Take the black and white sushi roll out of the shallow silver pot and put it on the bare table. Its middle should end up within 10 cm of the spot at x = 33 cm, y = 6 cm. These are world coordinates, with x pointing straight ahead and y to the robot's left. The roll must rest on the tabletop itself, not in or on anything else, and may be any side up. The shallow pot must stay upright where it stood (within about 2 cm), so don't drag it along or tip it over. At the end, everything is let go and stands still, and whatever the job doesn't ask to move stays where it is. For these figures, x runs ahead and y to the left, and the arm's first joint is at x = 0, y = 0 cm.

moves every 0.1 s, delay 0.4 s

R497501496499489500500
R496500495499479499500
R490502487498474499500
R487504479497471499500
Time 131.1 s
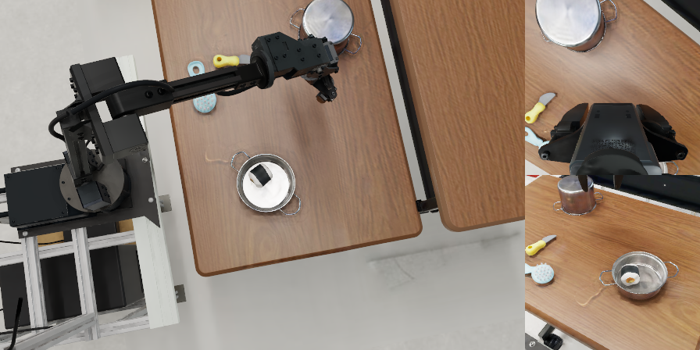C582 R516693318509599510428500569052

R486505474497471499500
R485506473497471499500
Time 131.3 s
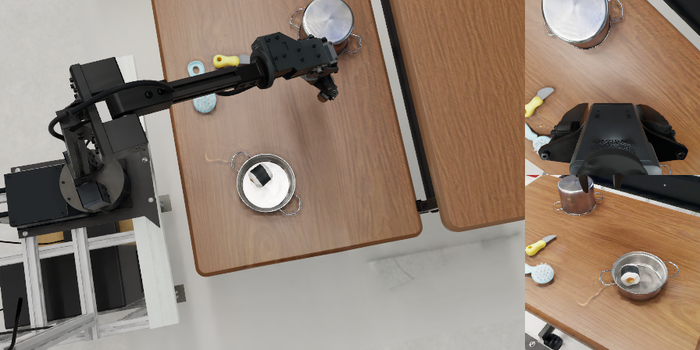C582 R516693318509599510422501563052

R486508472498472498500
R487509473498472498500
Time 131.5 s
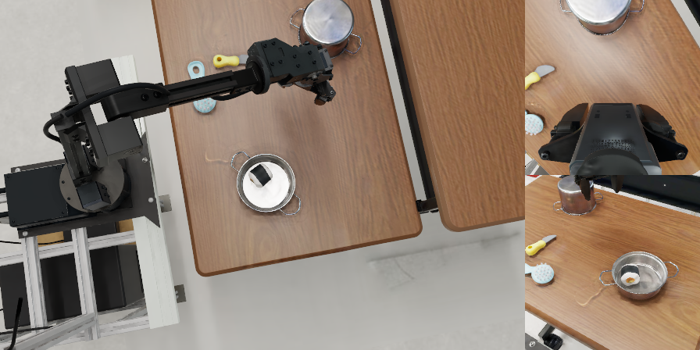C582 R512695314505600508408502539052

R488510474497472498500
R489510476497471498500
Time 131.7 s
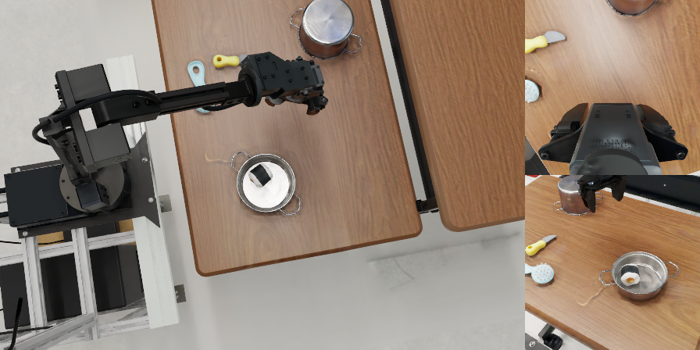C582 R508696310502600507402501522052

R493508483497473498500
R497505487497476497500
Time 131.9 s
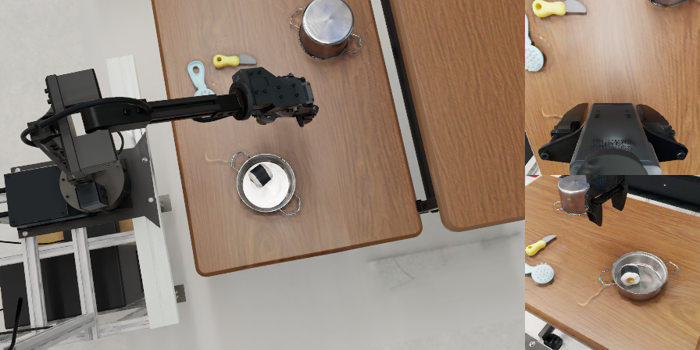C582 R503699303500600506400500493052

R501501494499487497500
R503499499
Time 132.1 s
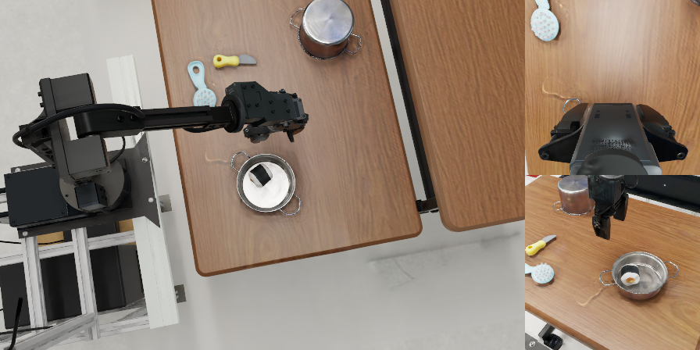C582 R500702297498600504405499470052

R504498501
R504498500
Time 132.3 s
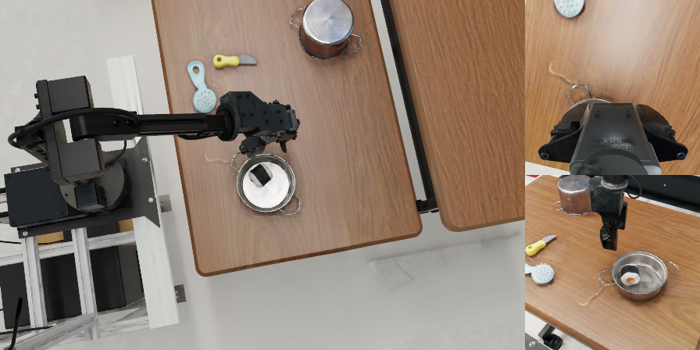C582 R498704293498600501413499452052

R504498501
R504498501
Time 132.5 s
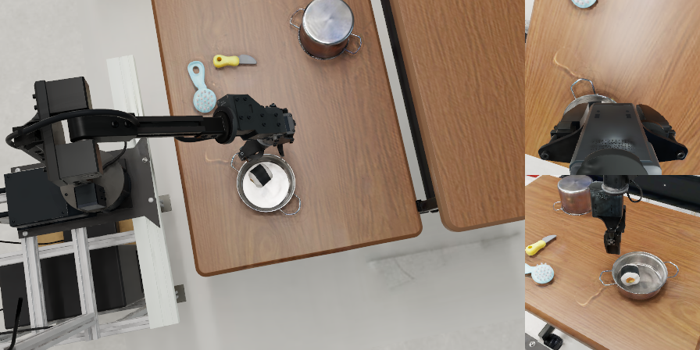C582 R497704292498600501416498446052

R504498501
R504498501
R504498501
R504499501
R504498501
R504498501
R504499501
R503500494
R502502487
R501505479
R500509475500502498500
R500515480500503498500
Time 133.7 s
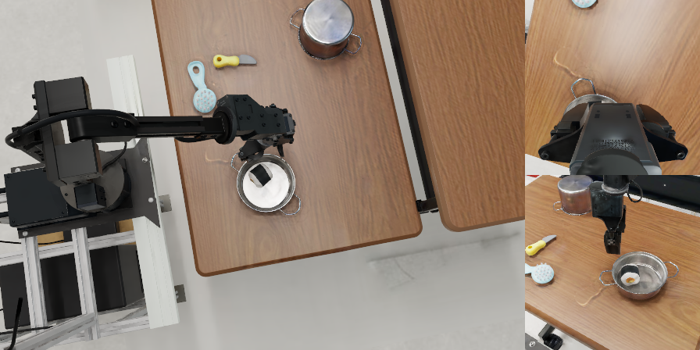C582 R497704291498600501416498445052

R502518486501502498500
R501522493
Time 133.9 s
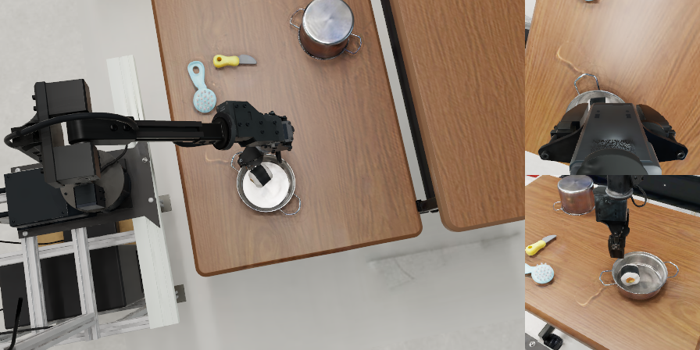C582 R497705288498600501417499445052

R501526497
R502522500
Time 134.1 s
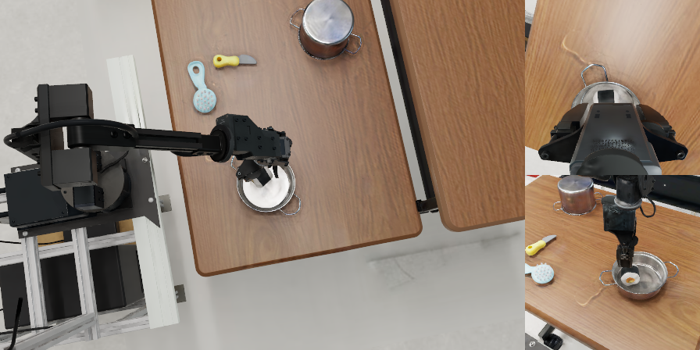C582 R497707284499600501416500445052

R502518501
R503511501
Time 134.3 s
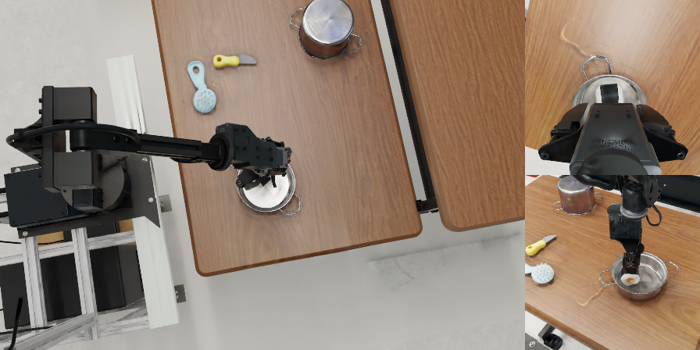C582 R497710281501600501417501445052

R502507501
R503503501500501498460
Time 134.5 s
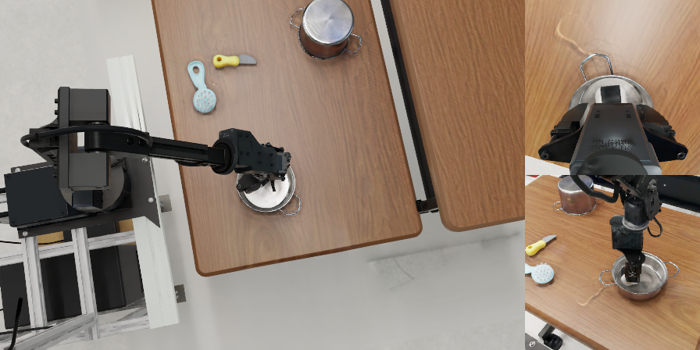C582 R497715281501600500416501445052

R503502502500501498460
R503501501500500499463
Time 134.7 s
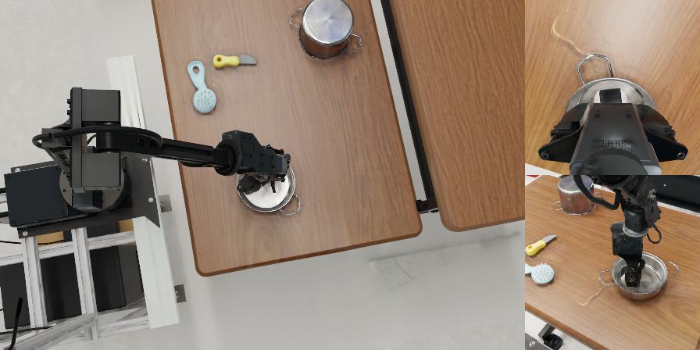C582 R497718280500600500417500445052

R503501502501501499470
R503501502501501499470
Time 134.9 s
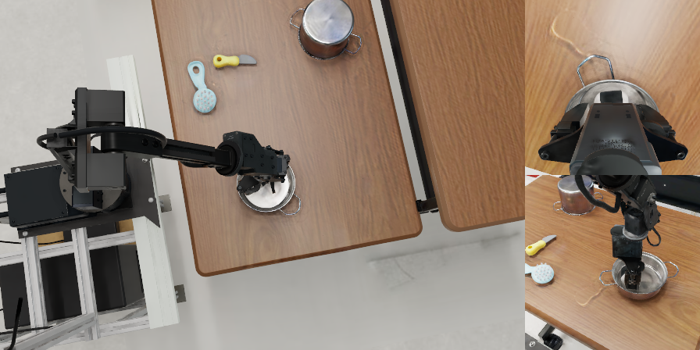C582 R497719280500600500417500445045

R504500501500501498470
R504487502
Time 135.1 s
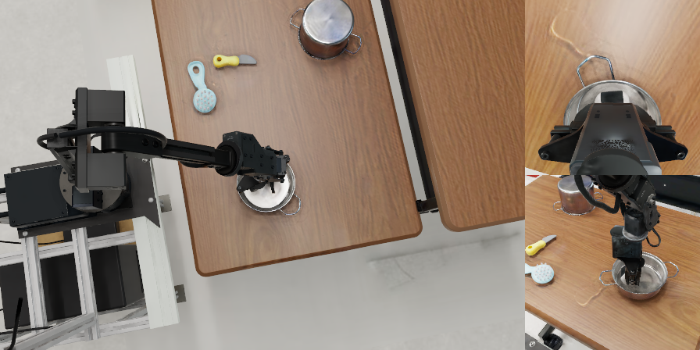C582 R497719280500600500416500445031

R504474503
R505467506
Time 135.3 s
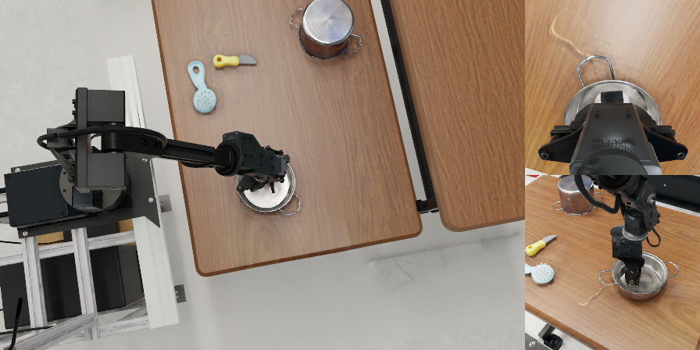C582 R497719280500600500416500445031

R509464509501500497490
R510477507501500496490
R508490504501500496490
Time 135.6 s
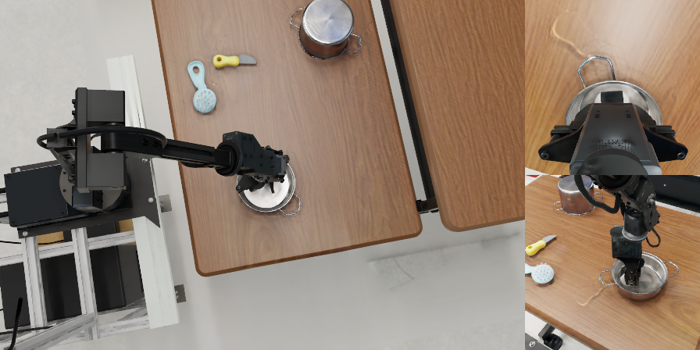C582 R495718280498600500416499446031

R505497503
R504497503
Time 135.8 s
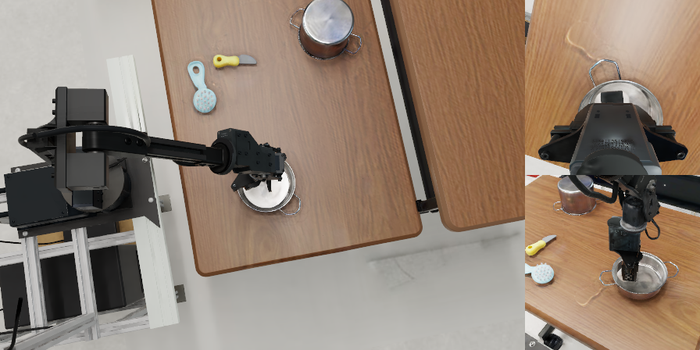C582 R494712281496600500415497447031

R504497503
R505497503
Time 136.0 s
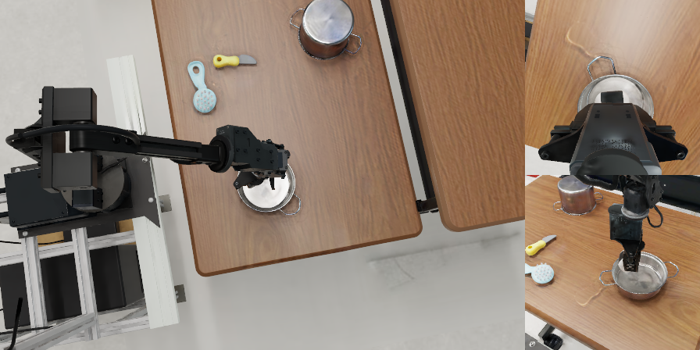C582 R496709281498600500415498447031

R505497503
R505497503
R505497503
R505497503
R505497503
R505497503
R504497503
R510495515
R514494525
R520498542
R524502553
R521517551500497501490
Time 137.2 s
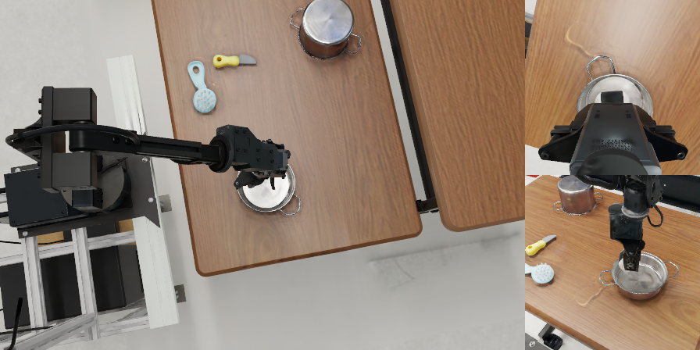C582 R496708281499600500415499448030

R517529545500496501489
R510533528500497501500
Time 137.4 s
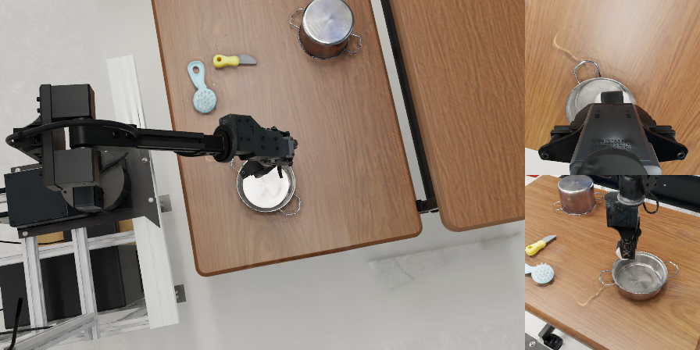C582 R500706287501600501414502449030

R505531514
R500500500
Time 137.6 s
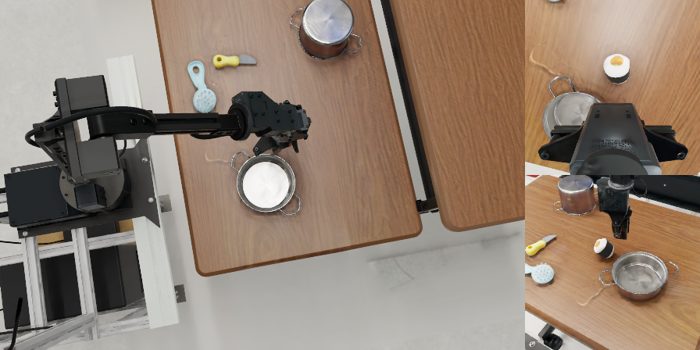C582 R505706296502600501414502450005

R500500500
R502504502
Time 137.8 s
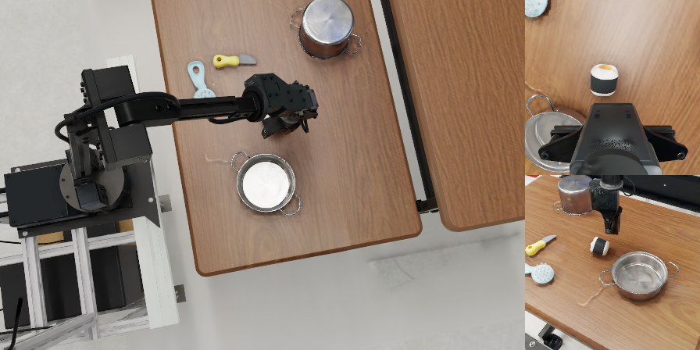C582 R507712303499600501415500448000

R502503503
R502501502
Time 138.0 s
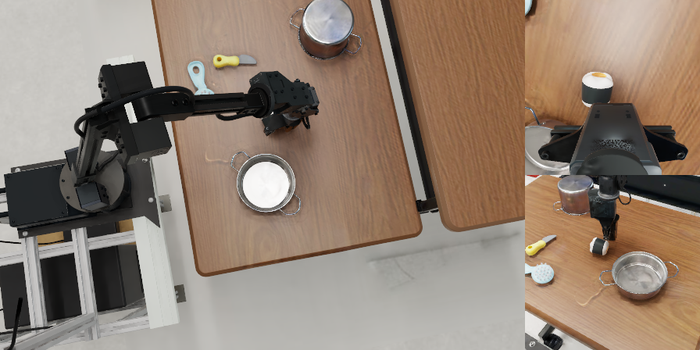C582 R507717304498600500415498447000

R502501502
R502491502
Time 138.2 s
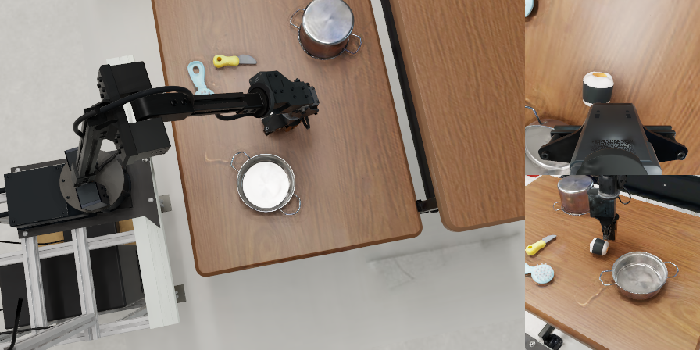C582 R507716305498600501415499447000

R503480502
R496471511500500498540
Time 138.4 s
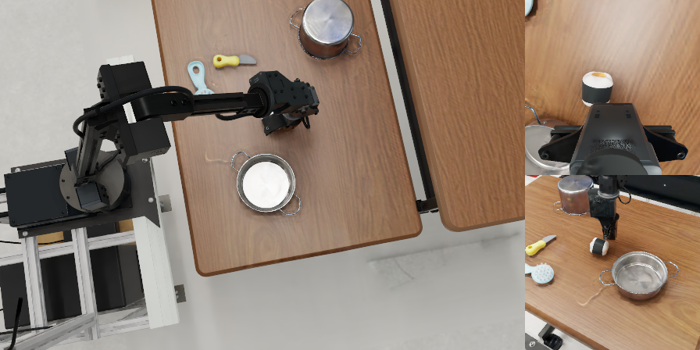C582 R507716305499600501415499447000

R490464520501499497540
R487474525501498496540
R487488526501498497520
R492497516500497499507
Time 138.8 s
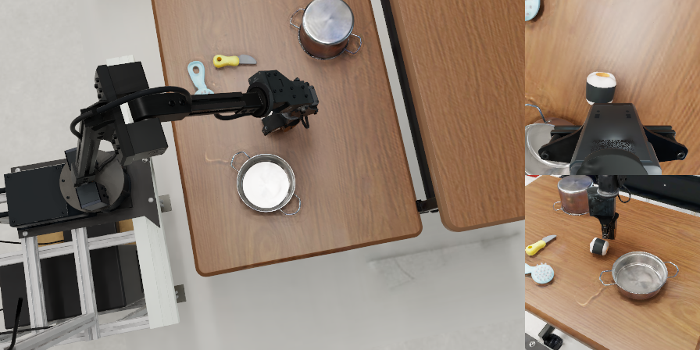C582 R506713304497600500415497448005

R497499507
R499499502
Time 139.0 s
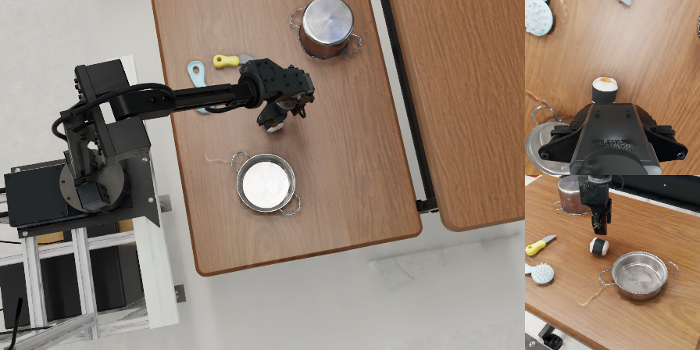C582 R504707308498600500414499448038

R501498502
R501499502
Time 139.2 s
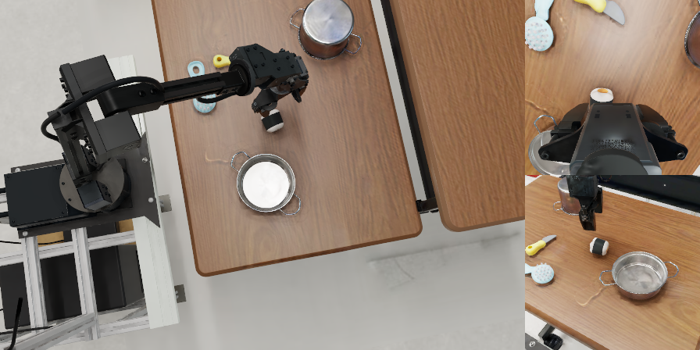C582 R502705312500600501415501448050

R501499502
R501499502
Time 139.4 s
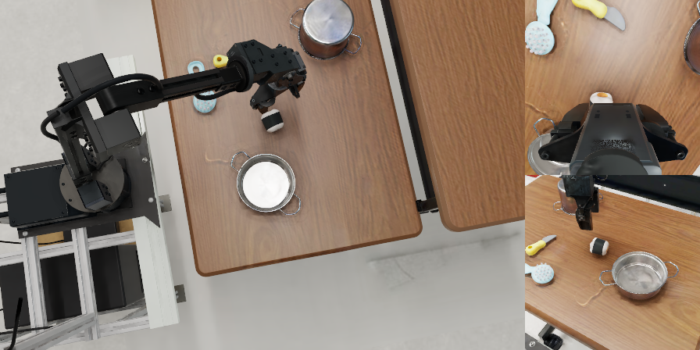C582 R502705313500600501415501447051

R501499502
hold
hold
R501499502
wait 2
R499503491500503499500
R498507481500507499500
R498517477500509500500
R500525478500509500500
R500528486500506500500
R500527494500503500500
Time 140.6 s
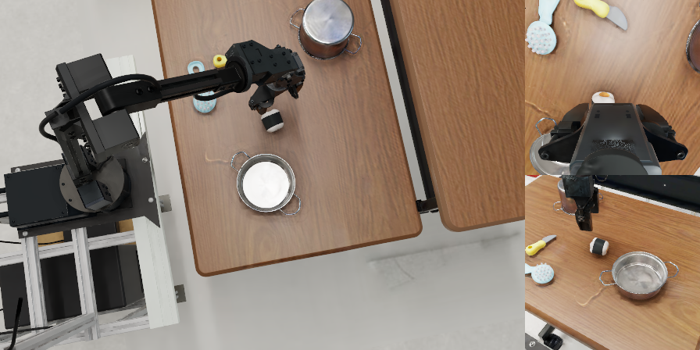C582 R501706312500600501415500447051

R499524498
R499520498
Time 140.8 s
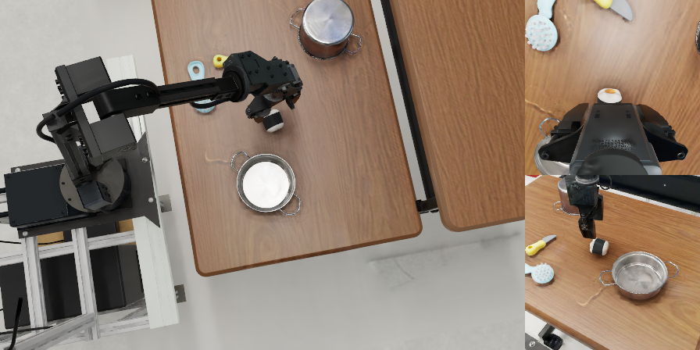C582 R501708309502600501413502451051

R500514498
R500509498
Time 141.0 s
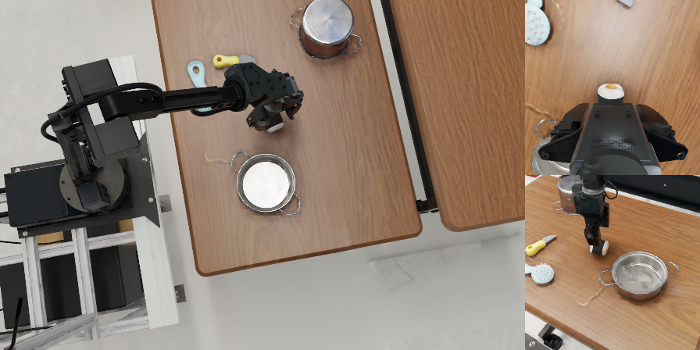C582 R501711307503600501411503454051

R500505499500501500460
R500504499500501500460
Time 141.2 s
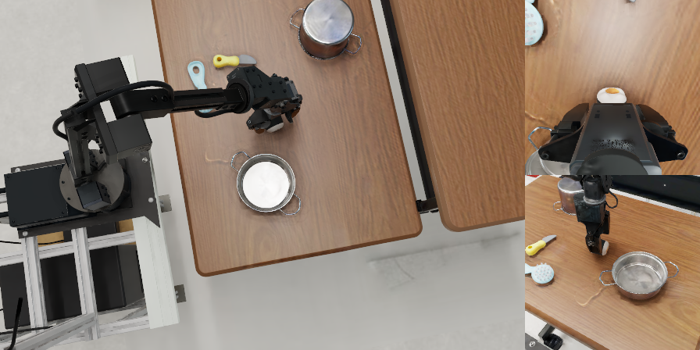C582 R501717307503600501411503454051

R500504498500501500464
R500504499500501500474
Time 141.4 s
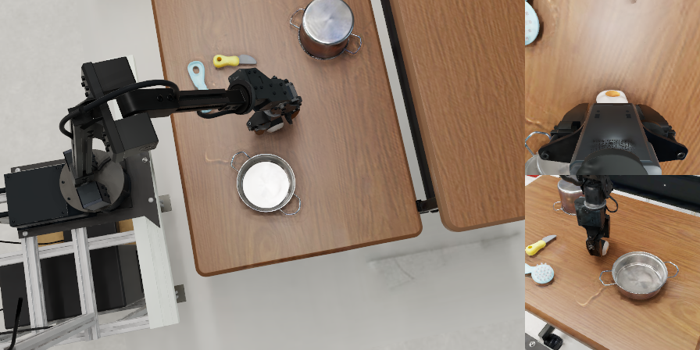C582 R501718307502600501411502454051

R501503499501501500474
R500503498501501500474
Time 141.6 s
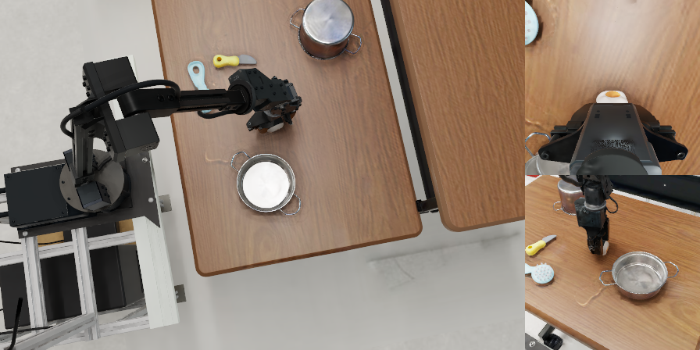C582 R501719307502600501411502454032

R501495499
R502488499
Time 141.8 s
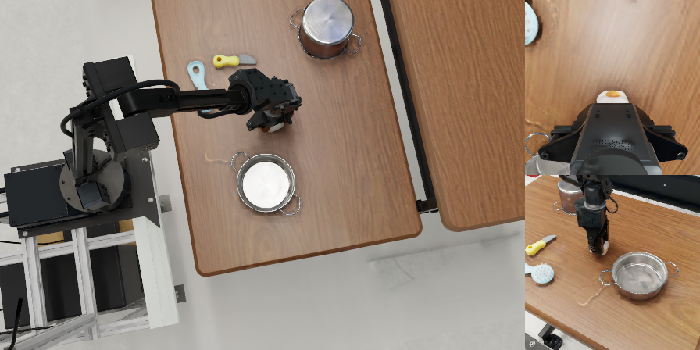C582 R501719307502600501411502455027

R506484500
R508483501
R508489501
R505495500
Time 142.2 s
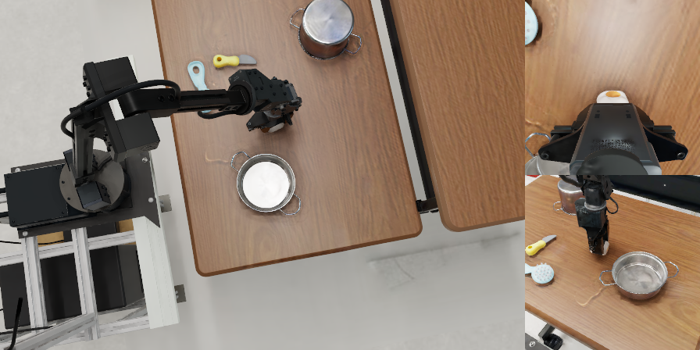C582 R501719306501600501411502455027

R502499500
R502499500
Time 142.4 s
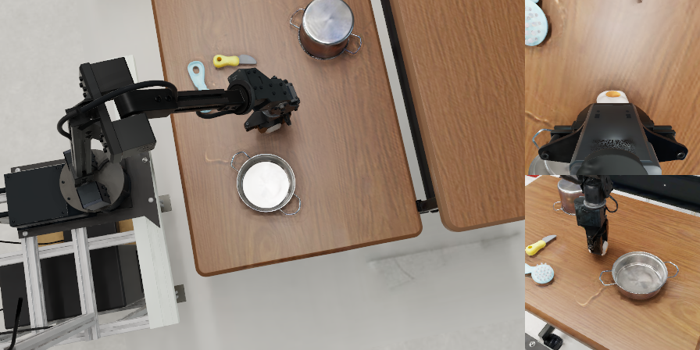C582 R500717306499600500411499455027

R502499500
R502499500
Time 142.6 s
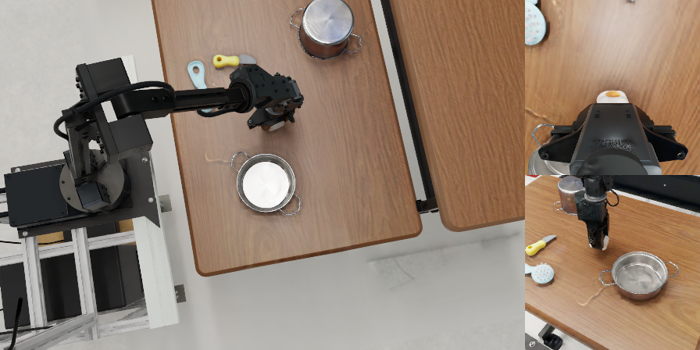C582 R501715306500600500411500455027

R502499500
R502499499
R502499499
R502499500
R502499500
R502498499
R502499500
R505499512
R507500525
R507509529
R503519527
R501521516
